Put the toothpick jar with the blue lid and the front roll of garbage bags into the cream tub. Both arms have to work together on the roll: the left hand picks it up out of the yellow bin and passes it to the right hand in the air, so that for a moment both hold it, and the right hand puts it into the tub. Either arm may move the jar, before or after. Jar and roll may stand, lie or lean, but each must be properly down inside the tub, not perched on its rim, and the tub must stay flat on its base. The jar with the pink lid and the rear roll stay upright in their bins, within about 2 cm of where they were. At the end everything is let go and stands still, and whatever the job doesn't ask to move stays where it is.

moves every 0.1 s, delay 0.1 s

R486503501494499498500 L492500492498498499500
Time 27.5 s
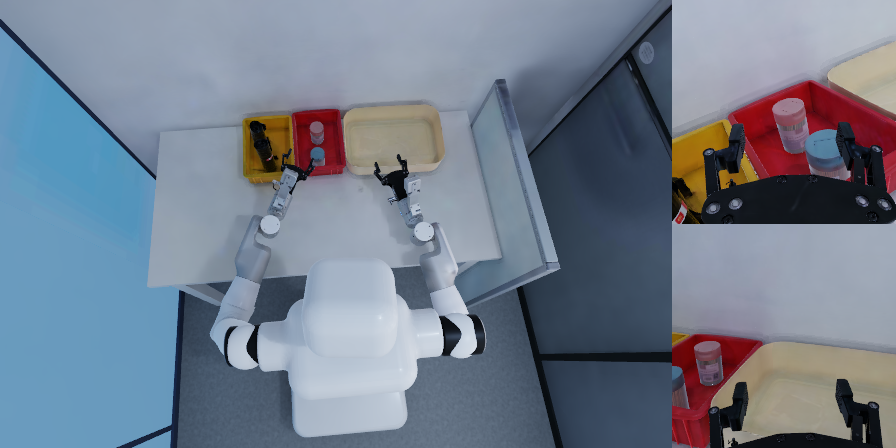C570 R543771403465493594594496534071e589780265 L475774410535496594592521467070e426779271

R473506501488499495500 L484500484495495497500
R463500501488498494500 L477501480494494496500
R462499502488497495500 L476500479494494496500
R462500502487497495500 L472501482493493497500
R462499502487498495500 L471500484494493496500
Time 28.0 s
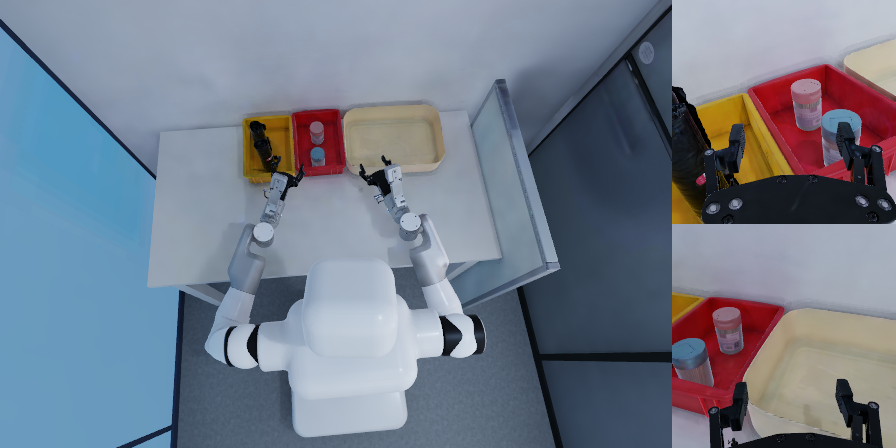C570 R529776404464519591593496537071e584781272 L465773402526503596595513473070e423779263

R461498503487498495500 L470500487494493496500
R461498503487497495500 L469501490493494496500
R461499503487497495500 L468499494494494496500
R462500503487498495500 L467499497494493497500
R474497503493499498500 L480500499496496498500
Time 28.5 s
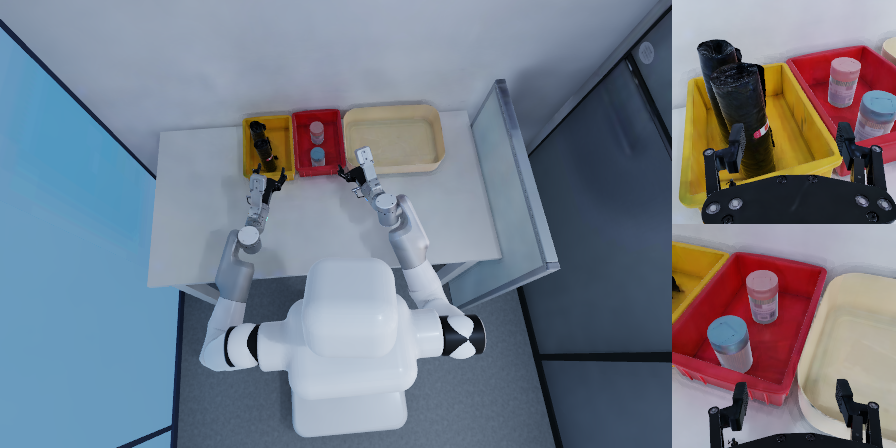C570 R512779405465546581591497541071e572780287 L449774398515513598599504484070e420778256

R477497502494499498500e489491522 L485498500498497499500
R479504501492499496500e490489524 L484500499497497498500
R478499503493498496500 L483499500497496498500
R485499502495498498500 L489499500498497499500
R487499501496499499500 L496499500
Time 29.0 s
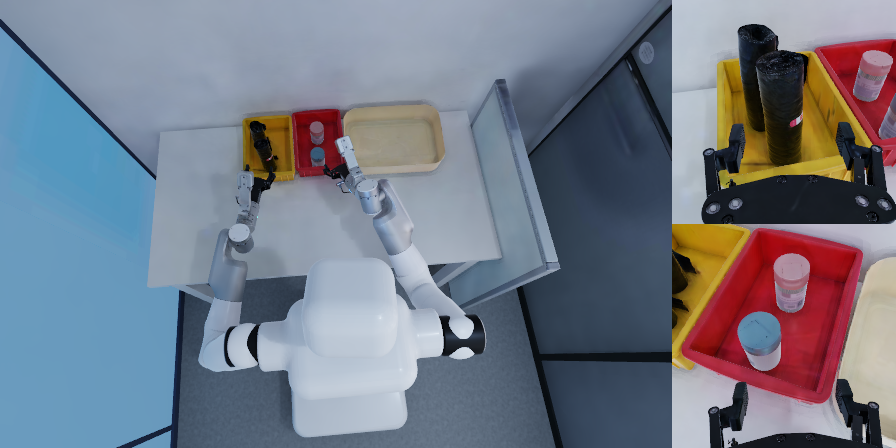C570 R502780406466558574590498543071e564776298 L441774398510518598599501490070e420777256

R489501501496500498500
R488500500496499499500e499491514
R491500501497499499500e504491515
R496500503498500497500
R493501501497500498500
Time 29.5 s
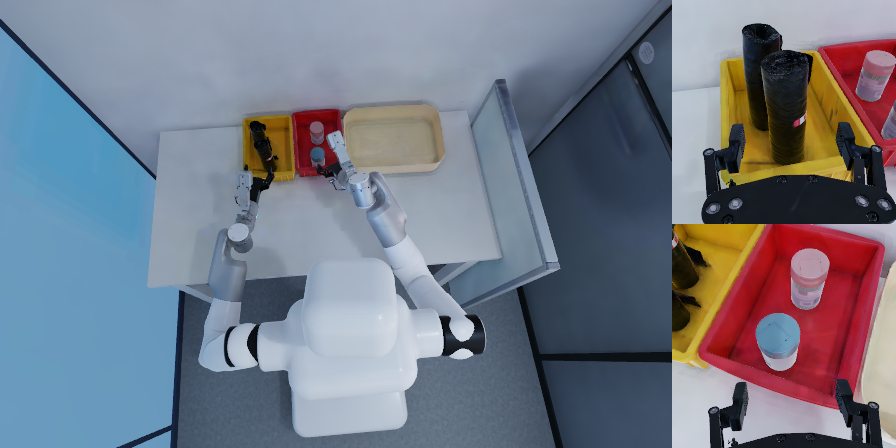C570 R496780406466564569590500544071e561772303 L440774398509519598600500491070e420777256

R493501501498499498500
R495500501
hold
Re504496505
Re504497505
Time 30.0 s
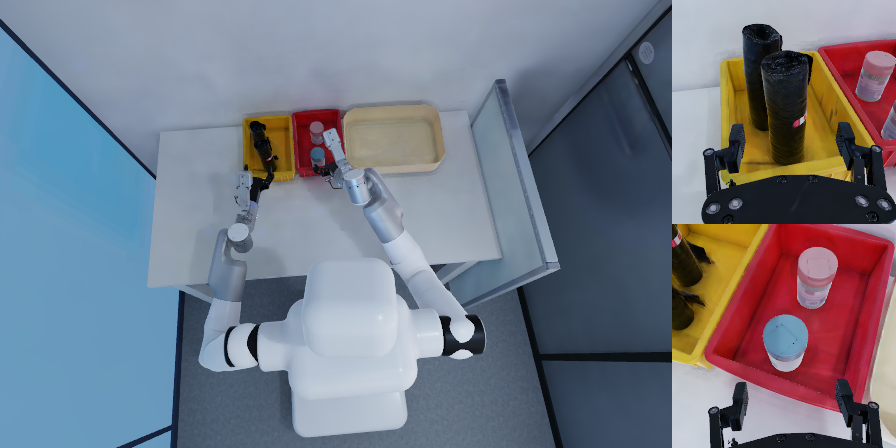C570 R493780406466566567589500545071e561770307 L440774398509519598600500491070e420777256

R502501502
hold
hold
hold
hold
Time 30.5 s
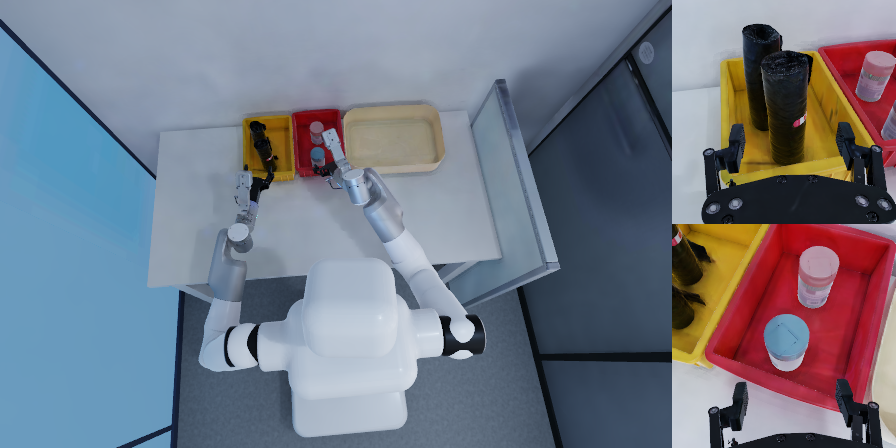C570 R493780407467566567589499545071e562769308 L440774398509519598600500491070e420777256

hold
hold
hold
R495507507499500500500 L500506508499500500500
R490514515 L500512516497501500500
R487519520 L502517522496501501500
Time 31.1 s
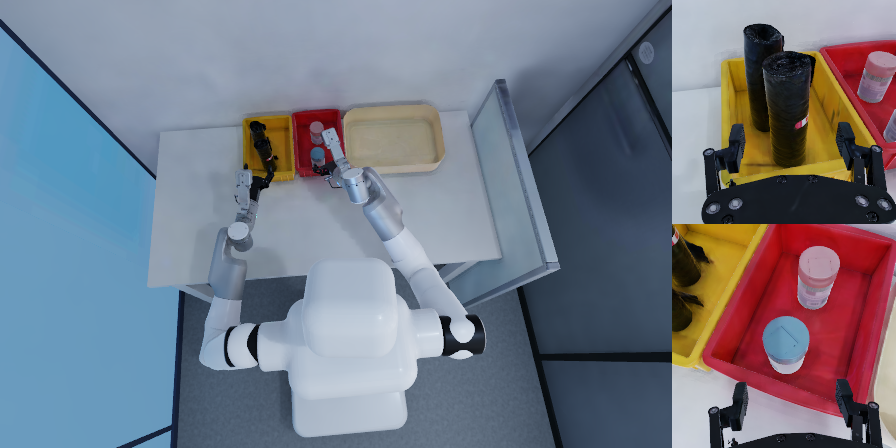C570 R492783409467567567589500545071e562768309 L440775400509520598600500491070e420778259

R485520522e501481521 L501518525497500501500
R486521522e501479522 L503518526497500500500
R492521524500501498500 L503516527497501500500
R493517518 L503513528
R492512512 L502512527
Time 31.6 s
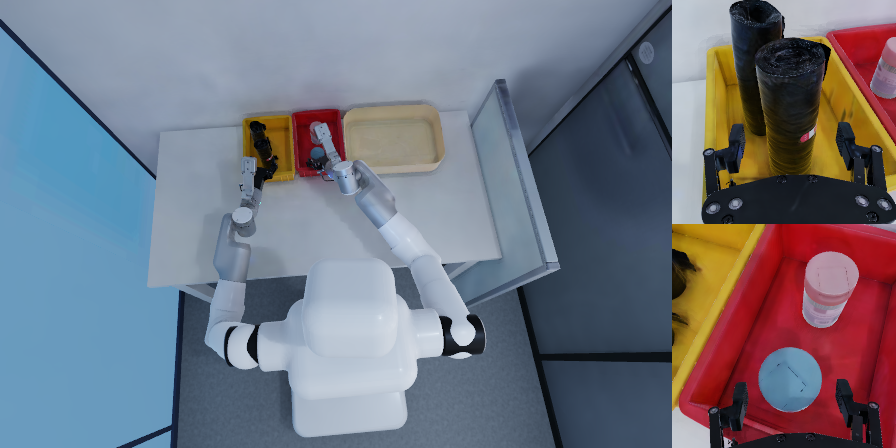C570 R486793420467567566590500544071e561760317 L441784413510526596600500490070e423778270

R494505506500499500492e501489510 L502510521500500500493
R497501502500499500493e505491508 L502508516500500500493
R502498503501500499460 L502504508500500501460
R502500501500500499460 L502501502500500501460
R500501500500500500460 L501500500500500500460
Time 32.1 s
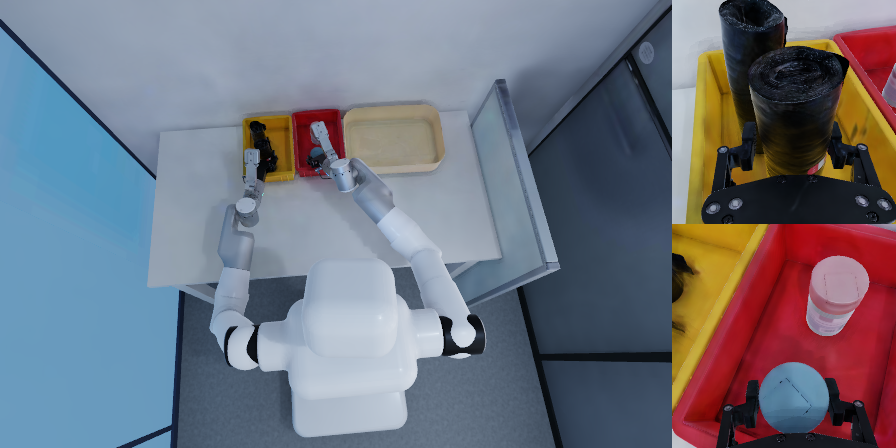C570 R484795422467567566589500545051e561757320 L441787421509526596600500490046e425777278

R500500500500500500460 L501501500500501500461
R500500499500500500460 L501501500500501500462
R500500499500500500460 L500501500500500500462
R500491500 L500491500
R500482500 L500482500
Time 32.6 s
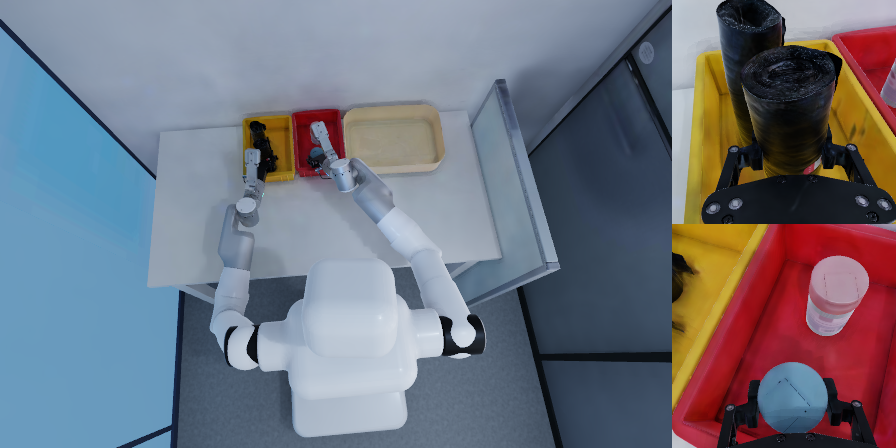C570 R484795422467568566589500545050e561756321 L442787421510526596600500490039e425777278

R499467501 L500466501
R499457502 L498457501
R498452503e504482513 L499453501
R497453502e505479515 L499454501
R501462504 L499462501
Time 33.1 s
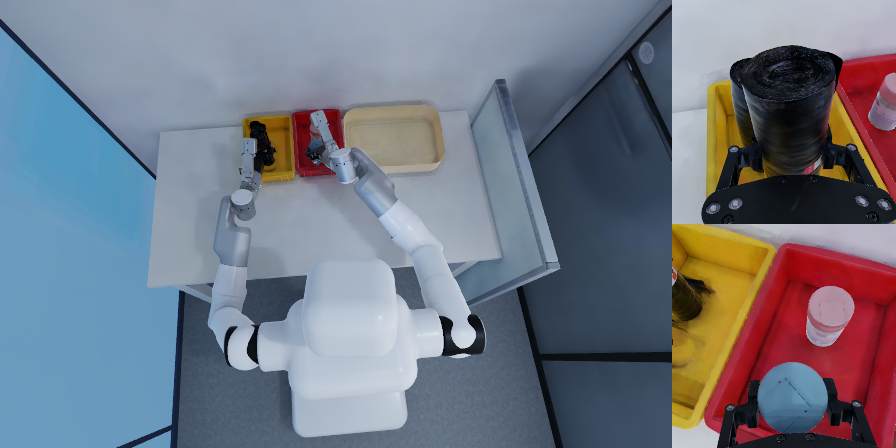C570 R484779422466568565590502545050e561752323 L442771420510527596600500490039e424775281

R500471502 L499470501
R499484501 L499485501
R497492500e503493504 L499493501
R498498500e504495503 L499498500
R502498502
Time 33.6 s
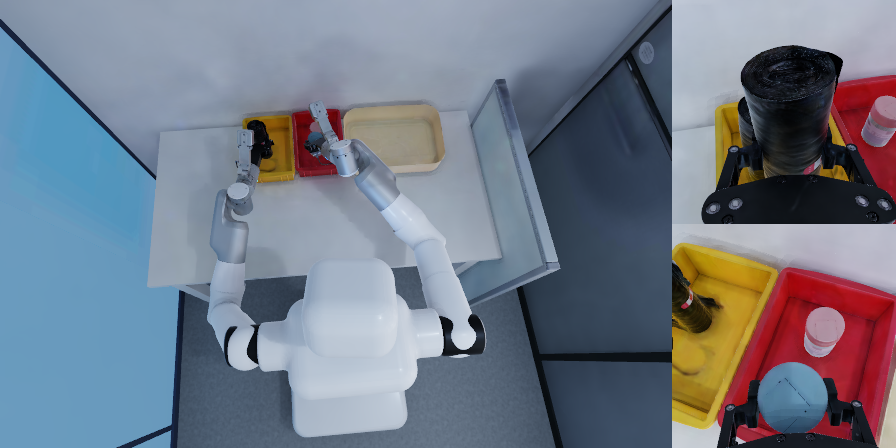C570 R484770422466568566589501545050e562748326 L442762421510526596600500490039e423774284

R501498501
hold
hold
hold
R512499504 L511499499500503500490
R524499507500502500490 L522499499500505500490
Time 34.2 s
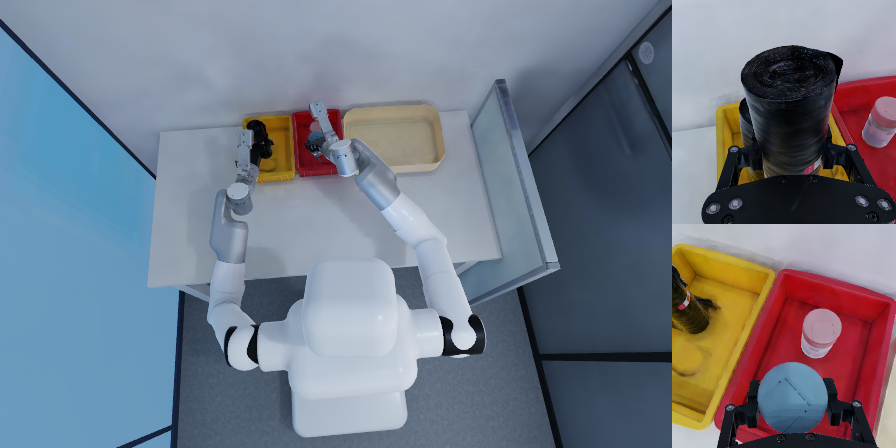C570 R485770422467567566589500545050e564747327 L442762421510526596599500490039e423774284

R533499511 L530500498500507500490
R533500510500502500490e529492504 L533500498500508500490
R536500510e532489504 L533500498500508500490
R539498513501503498490 L534500499500508500490
R536498512501503500490 L534500499500508500490
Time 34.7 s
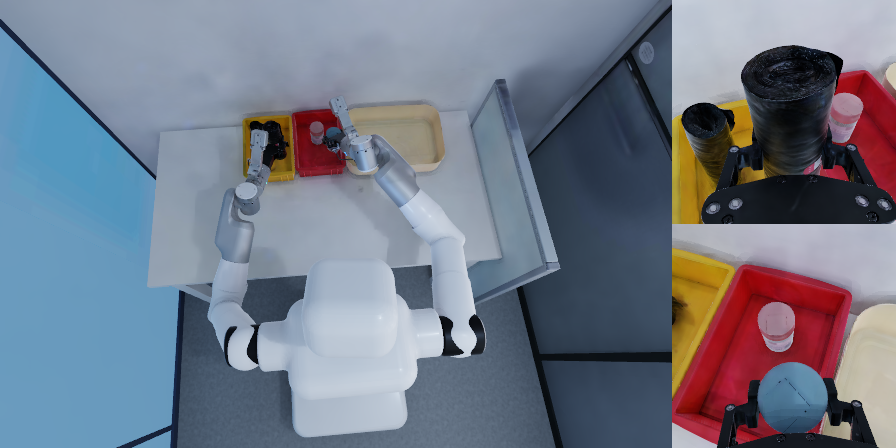C570 R501770427469567567591500542050e575745327 L456762419522526594597500478039e424774285

R533499510 L533500498500508500490
R536499511500502500490e525490499 L532500498500507500490
R537499511500503499490e524488500 L533500498500507500490
R536497512501503499490 L534500498500508500490
R535498511 L533500499500508501490
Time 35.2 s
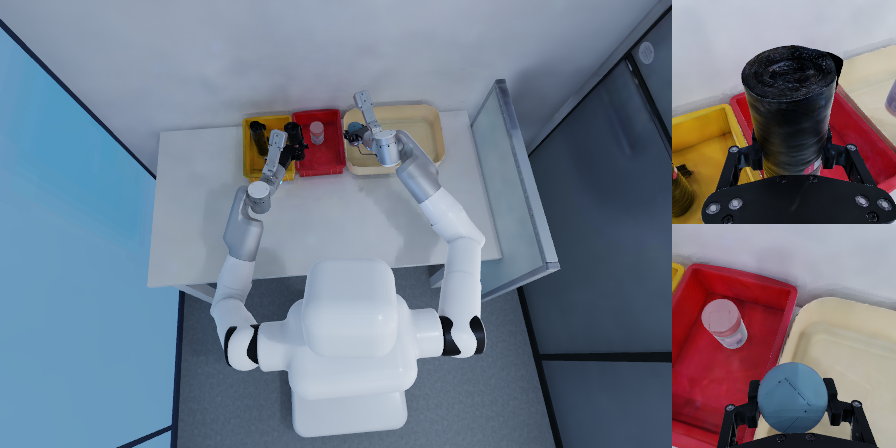C570 R518769431471567568592500539050e587742326 L473761418534526590594500465039e426774288

R534503511500502500490 L532500499500507501490
R535508511500503499490 L533499498501507500490
R530517509 L533500498500508500490
R526524508500502500490e514498495 L533500498500508500490
R518533504 L532499499500507500490
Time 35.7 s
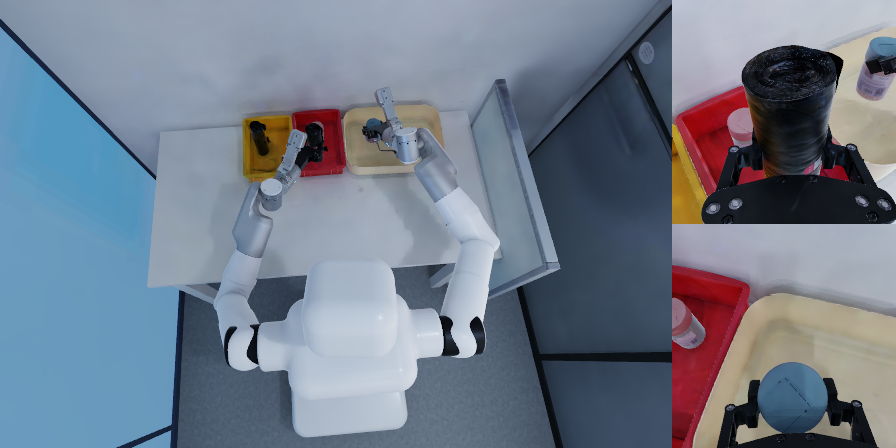C570 R533773436473566570593500536050e594740324 L489761416546526585588500453039e428773292

R512535501 L532500499500507500490
R505524499 L520500499500505500490
R502521499 L514500499500503500490
R501520500 L513500500500503500490
R500523499 L514500499501503500490
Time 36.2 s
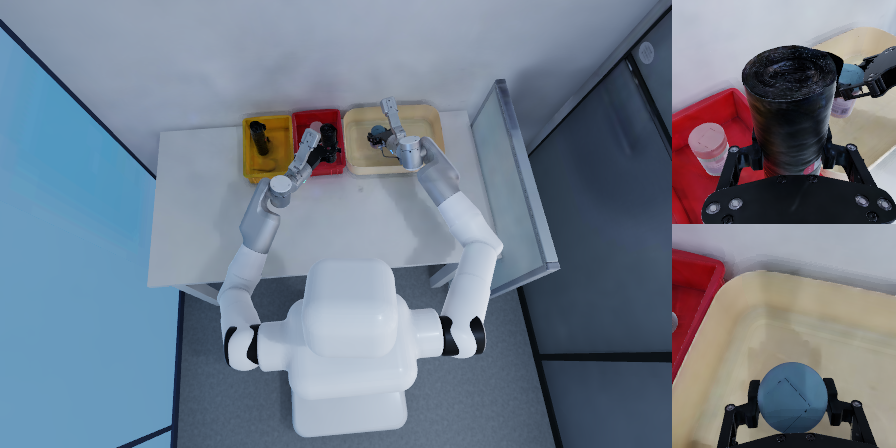C570 R538785437474566570594500535050e596742322 L500761415553526581583500445039e431772295

R499518499 L510500500501502500490
R499514499 L506501500
R499512499 L503501500
R499511499 L502500500
R499510499 L502501500
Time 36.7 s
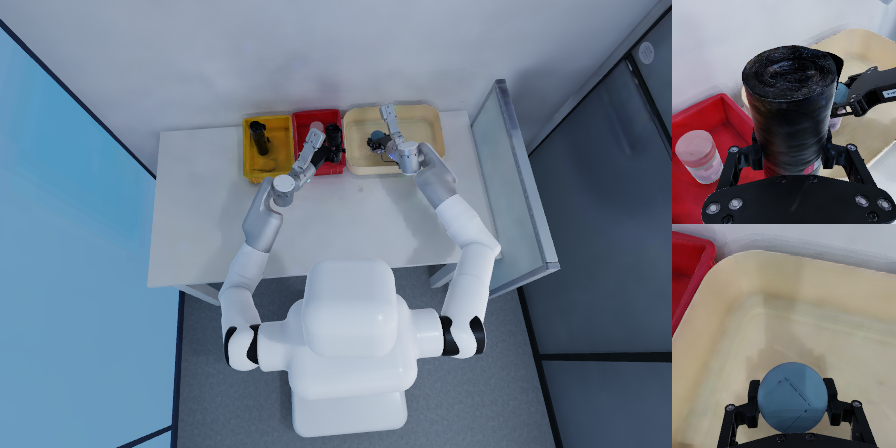C570 R538792437474567570594500535050e595744321 L502761415555525580582500443039e432771296

R499510499 L502501500
R498510499 L502501500
R498508499
R499505499
R499502499
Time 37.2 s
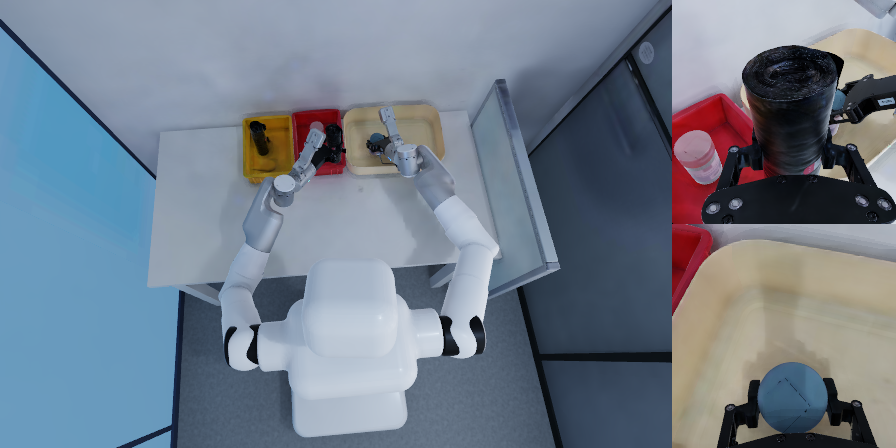C570 R538795437474567570594500535050e594744321 L503761415555525579582501443039e432771296

R499502499
R499502499
R499502499
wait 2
R500501499500500499522
R500501499500500499522
R500501499500500500518
R500500500500500500505
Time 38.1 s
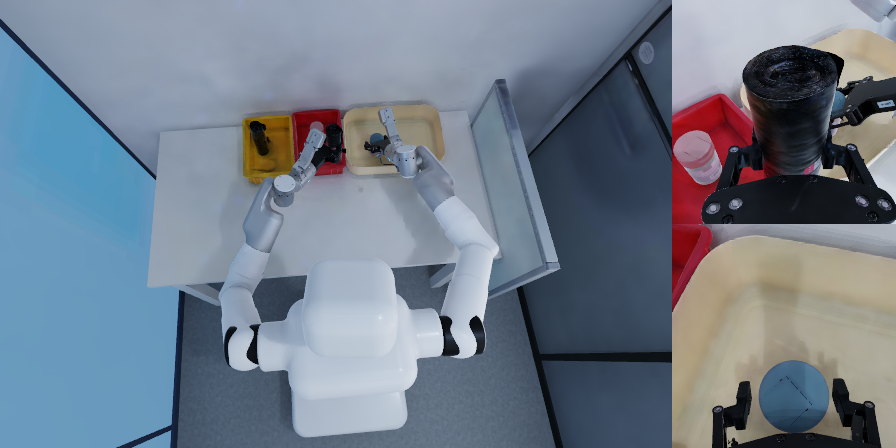C570 R538796436474567570594500535067e595745321 L503761415555525579582501443039e432771296

hold
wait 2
R502488494
R504477488
R505463481504497503500
R505457475507495505500
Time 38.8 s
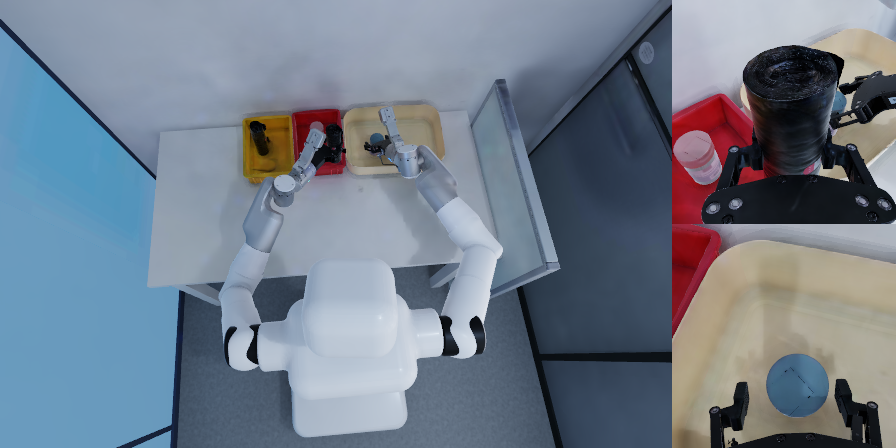C570 R537789433473566570593500536069e598744319 L503761415555525579582501443039e432771296

R500456471510493506500
R491457469512491507500
R481462467512491507500
R475465468512491507500
R470466467511490507500
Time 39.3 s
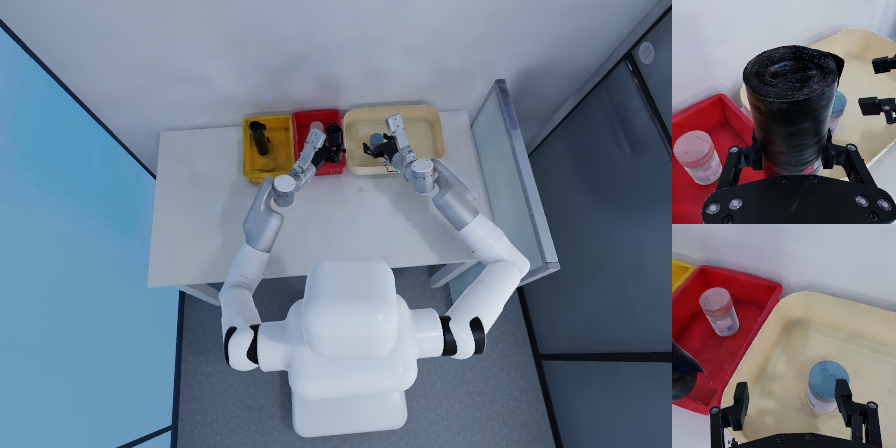C570 R531767418456547576587501549069e613744308 L503761415555525579582501443039e432771296

R470467468511490507500e508507485
R471468470511491507500e505508487
R473471470510491508500
R479477477508493506500
R486484484506496504500
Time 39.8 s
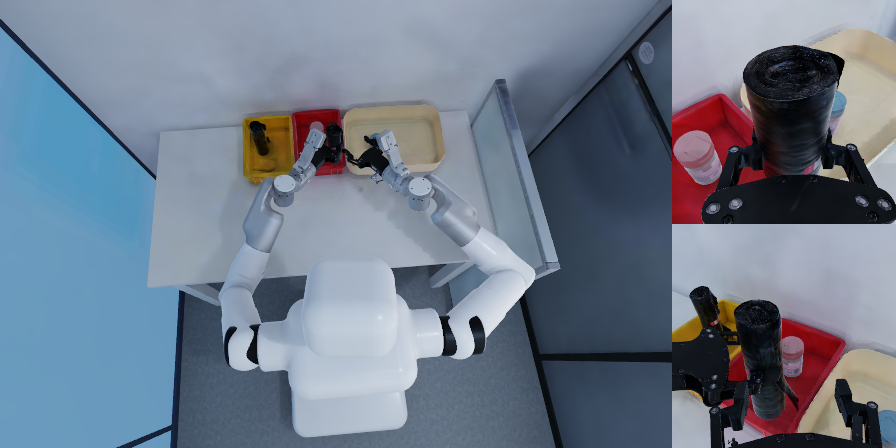C570 R516750404439525575578500563069e616746302 L503761415555525579582501443039e432771296

R493492492503498502500
R498498497
hold
hold
R491502508
R482503516
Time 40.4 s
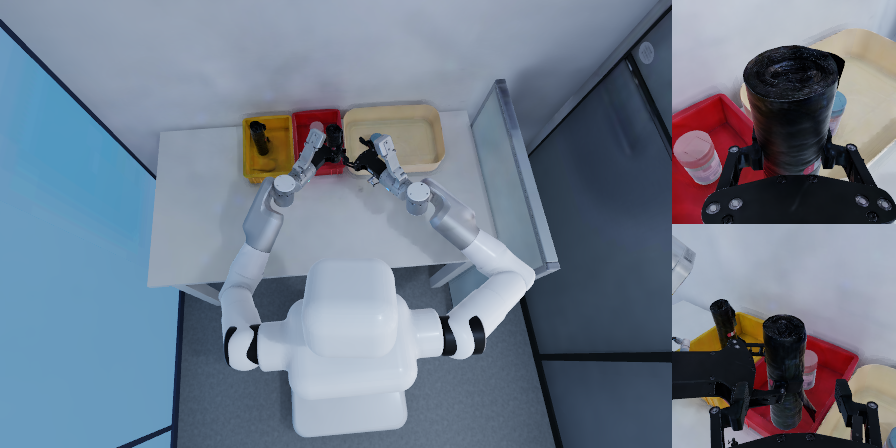C570 R512747401436521574576499565069e616747302 L503761415555525579582501443039e432771296

R476504519
R479503518
R482503515
R490501509
R492501507
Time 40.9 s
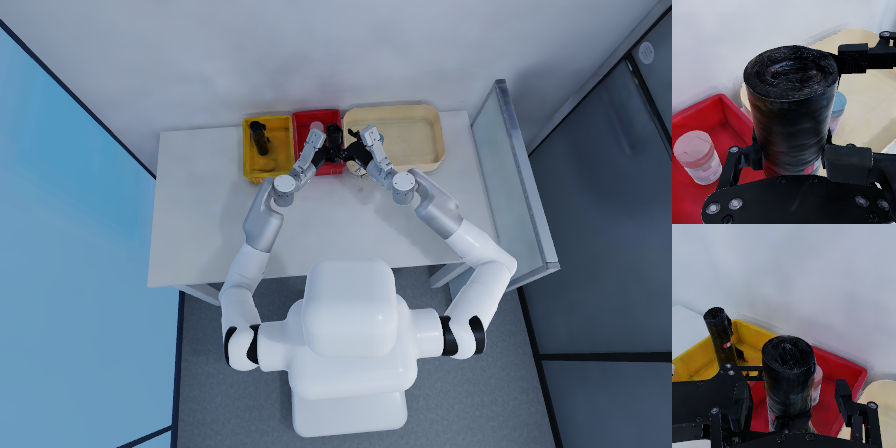C570 R504749409436521574576500565069e607749310 L503761415555525579582501443039e432771296

R492502509
R491502508
R493501506
R494501505
R494501506
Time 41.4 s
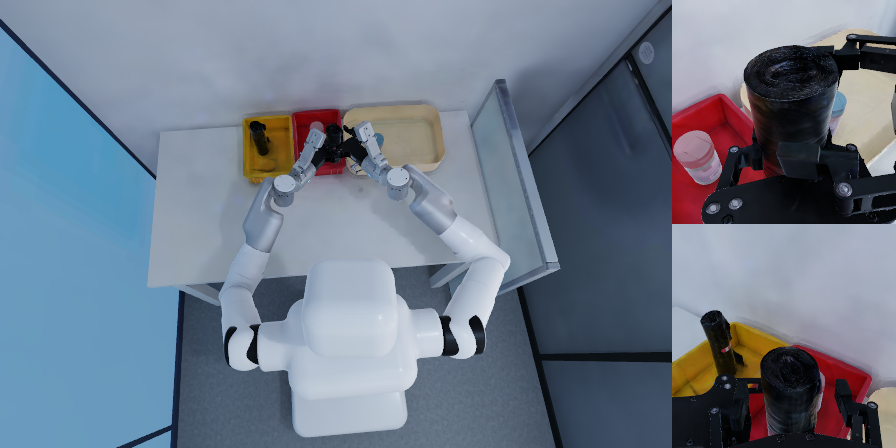C570 R501750413436521574576499565069e603749313 L503761415555525579582501443039e432771296

R495500505
R495500504500500500460
R496500504500500500460
R497500502500499500460
R500500502500500500461
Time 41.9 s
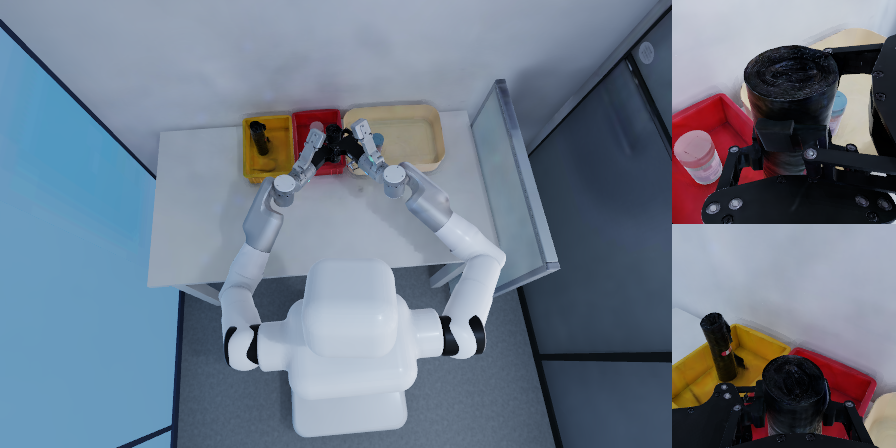C570 R498751415436521574576500565037e601749314 L503761415555525580582501443039e432771296

R500500501500500500466
R500499501500500500466
R500499501500500500466
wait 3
L501500499500500500532
L501500499500500500532
L501500499500500500528
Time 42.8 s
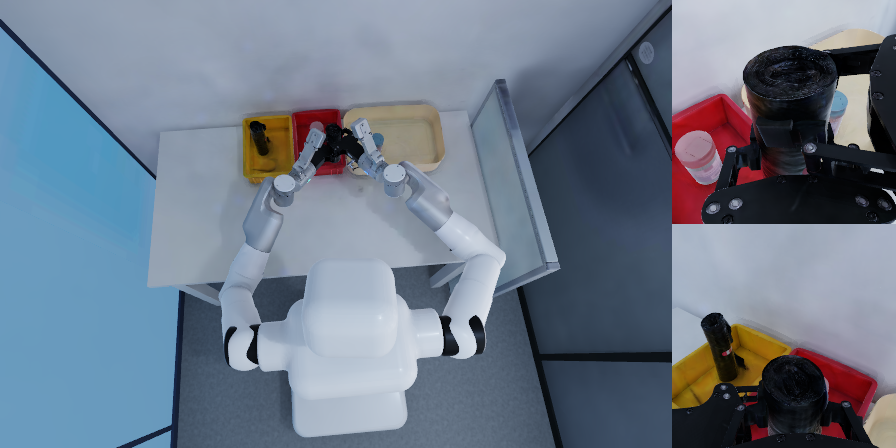C570 R498751415436521574575500566035e601749314 L503760415555525580582501443052e432771296

L498502501499500500510
L498502501
L498502501
hold
hold
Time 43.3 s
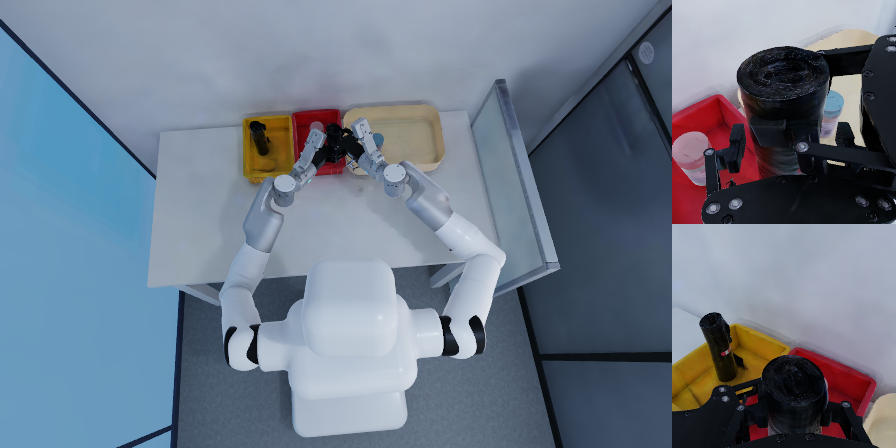C570 R498751416436521574575500566035e601749314 L504761415556525579582500442069e431772295

R507500506 L493499492
R515500512 L488497483
R526500519501503500490 L483496475
R532499522501504500490 L481497472
R534499520500506500490 L482497474
R536499519500508500490 L484498476
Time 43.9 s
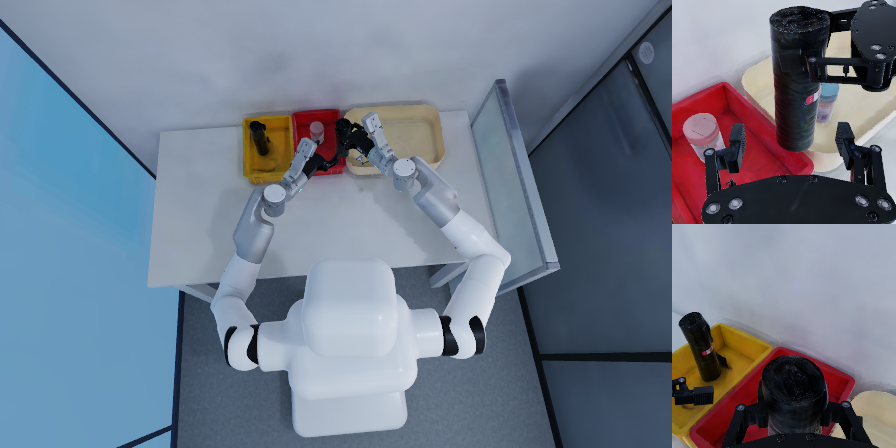C570 R508751422438521575577500564035e604747314 L496759405556525579582500442069e426773288

R536499515500508500490 L489499482
R537502514500508500490 L492500487
R537501512500508500490 L497500493
R537501511500509500490 L499500497
R537501511500509500490e508504490
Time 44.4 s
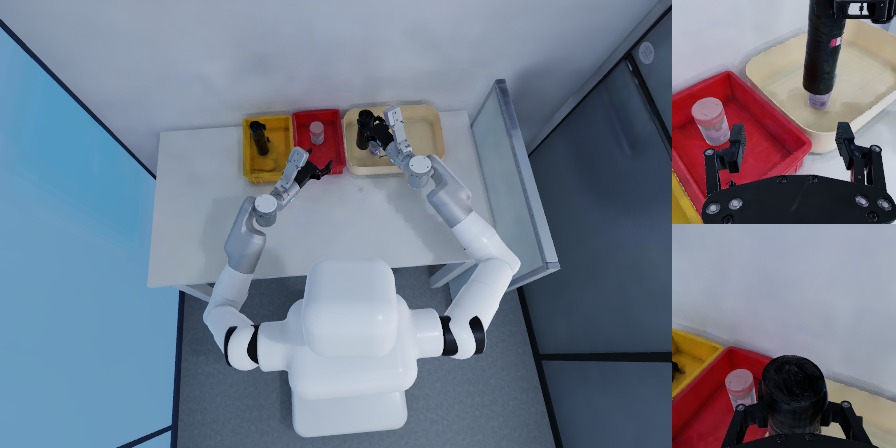C570 R524750428448521583584499554035e608746311 L492758399555525579582500443069e422774282

R536501510500508500490e507504491
R536502510500508500490
R537502510500508500490
R538501510500508501490
R538501511500508500490
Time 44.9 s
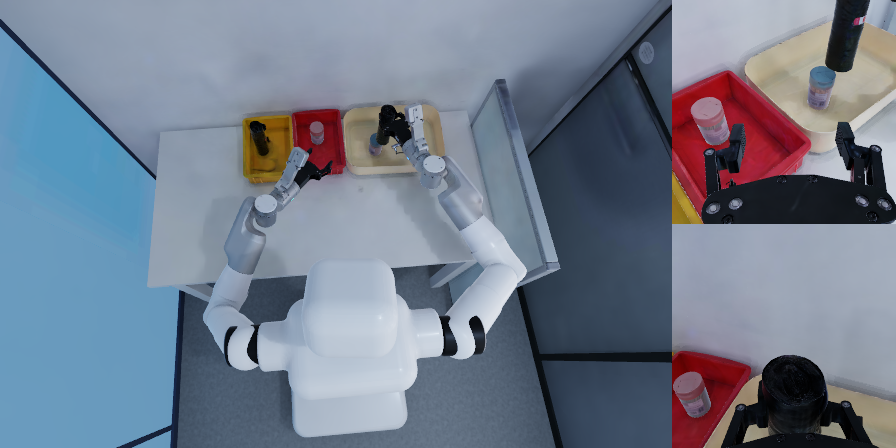C570 R543750433461520590592499540035e612747306 L492758399555525579582500443069e421774282

R537505511500508500490
R536508510500509500490
R533518508499509500490
R528524507499508500490
R519532505499505500490
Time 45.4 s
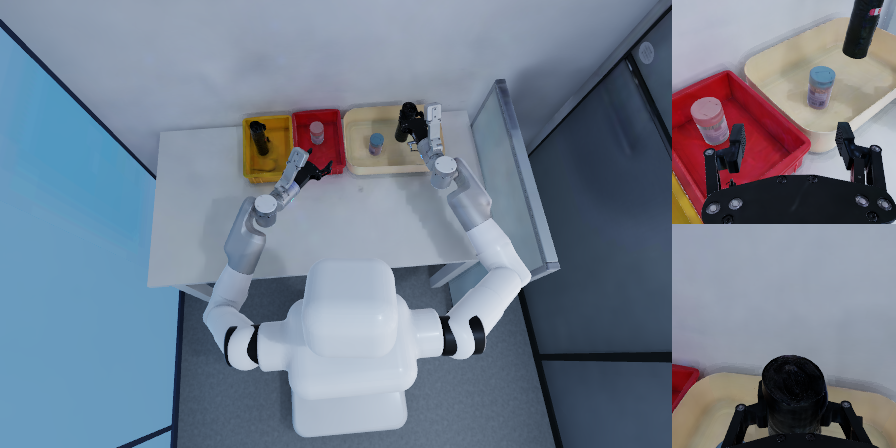C570 R560754437475520595597500526035e614747304 L492758399555525579582500443069e421774282

R511535503500503500490e494514494
R503526500e494512496
R501523499
R501519500
R501522500
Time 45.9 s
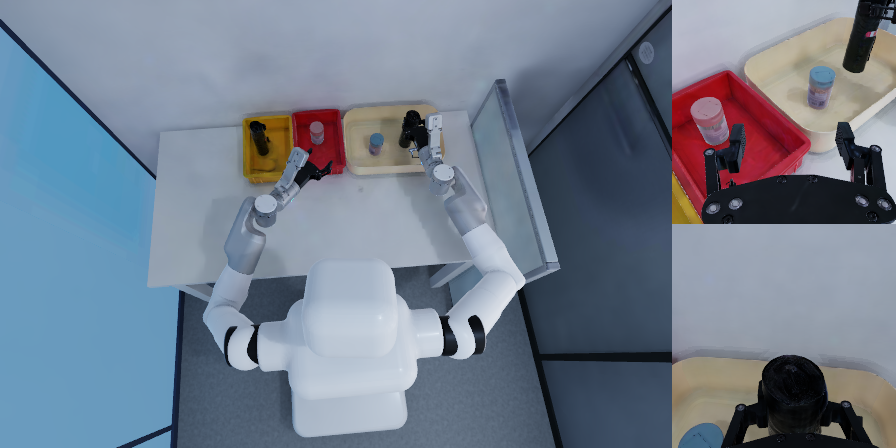C570 R564766438479520596598499522035e612752302 L492758399555525579582500443069e421774282

R500518499
R500515499
R500512499
R500511499
R500510500
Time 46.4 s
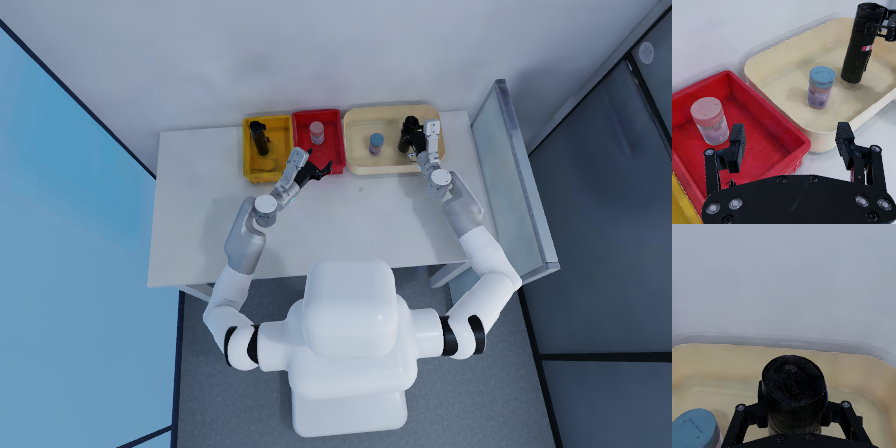C570 R564773438479520596598500522035e611754301 L492758399555525579582500443069e421774282

R500510500
R499510499
R500509499
R500506499
R500503500
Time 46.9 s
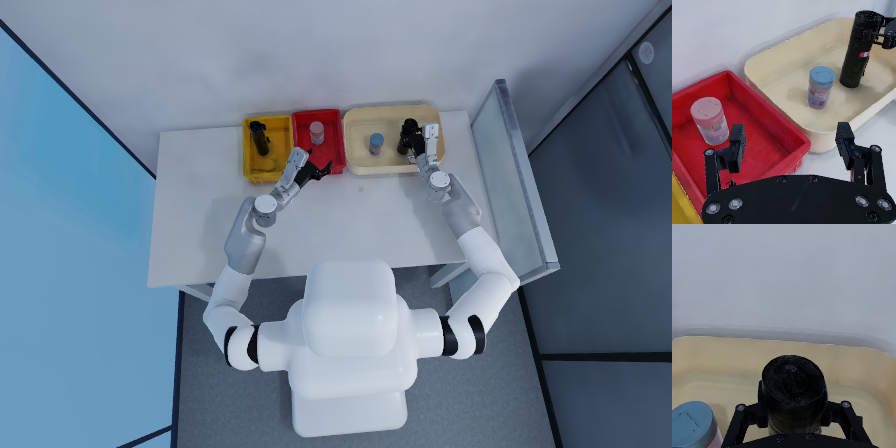C570 R564777438479520596598500522035e610755301 L492758399555525579582500443069e421774282

hold
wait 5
R500501499500500500536
R500501499500500500536
R500501499499500500530
R500500500500500500511
